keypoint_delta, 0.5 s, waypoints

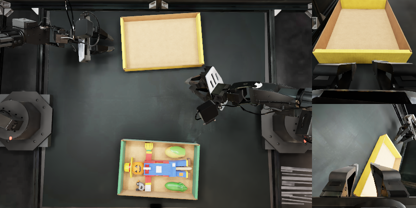R 112 749 118, -70 69 19, -46 -64 62, 25. L -160 801 274, 86 51 5, 6 -1 -100, 24. Camera 847, 0 100 7, 100 0 0

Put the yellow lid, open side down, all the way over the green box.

R576531633456456465488489486 L500500500500500504500500495
